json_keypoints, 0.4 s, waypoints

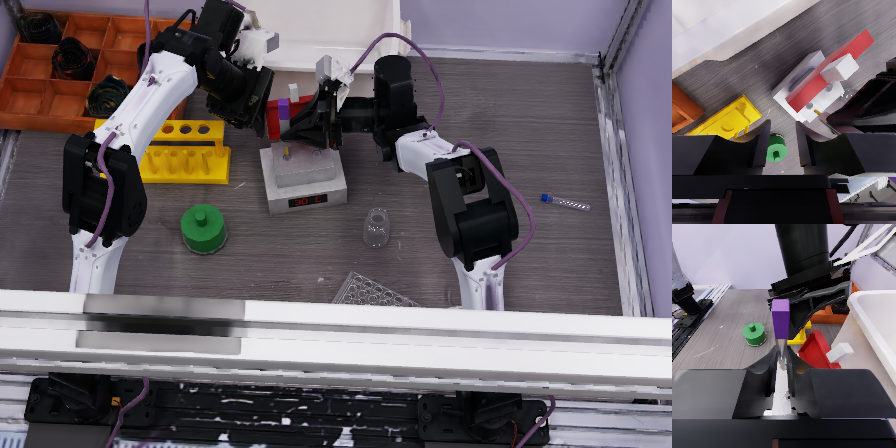R 424 22 174, -3 100 -4, 100 3 -4, 12. L 454 90 146, 28 -40 -87, -46 -85 24, 40. Camera -391 -88 1284, 50 2 -87, 5 -100 0
{"right": {"points": [427.8, -98.2, 178.7, 408.1, 21.2, 174.1, 440.3, 22.1, 173.0]}, "left": {"points": [420.4, 137.2, 250.4, 440.4, 64.3, 152.6, 468.0, 115.1, 138.5]}}

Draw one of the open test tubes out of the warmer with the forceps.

{"right": {"points": [429.8, -98.5, 184.4, 416.0, 21.0, 179.3, 436.0, 21.6, 178.9]}, "left": {"points": [420.6, 136.9, 247.0, 440.0, 64.0, 149.0, 467.9, 115.4, 134.8]}}
